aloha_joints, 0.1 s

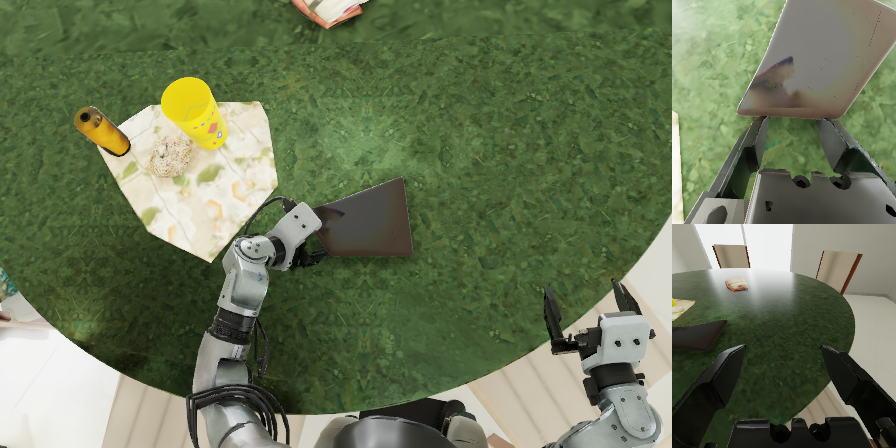R joints -27 -8 -32 -50 -24 72 67, 308 -204 160, 93 27 -26, 27 -96 -2, 82. L joints -43 48 -10 12 -8 50 -55, 352 198 14, 46 -44 -77, -68 -74 2, 52. Camera 145 24 866, 27 16 -95, 19 -97 -11
[-0.748, 0.839, -0.181, 0.208, -0.147, 0.865, -0.954, 0.63, -0.472, -0.132, -0.555, -0.868, -0.423, 1.256, 1.167, 1.00]

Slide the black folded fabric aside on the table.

[-0.814, 0.800, -0.231, 0.259, -0.127, 0.853, -0.958, 0.62, -0.472, -0.132, -0.555, -0.868, -0.423, 1.256, 1.167, 1.00]
